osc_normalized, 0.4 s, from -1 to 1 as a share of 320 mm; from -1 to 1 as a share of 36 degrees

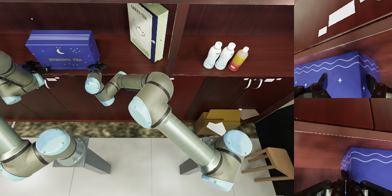R 560 323 61, 88 16 -44, -17 98 0, 0. L 547 666 53, 72 -53 -46, 59 81 0, 72. Camera -181 1 947, 48 -1 -88, 0 -100 1

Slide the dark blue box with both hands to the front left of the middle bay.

[-0.034, -0.019, 0.004, 0.000, 0.000, 0.000, 0.99, -0.063, 0.013, 0.004, 0.000, 0.000, 0.000, -0.66]
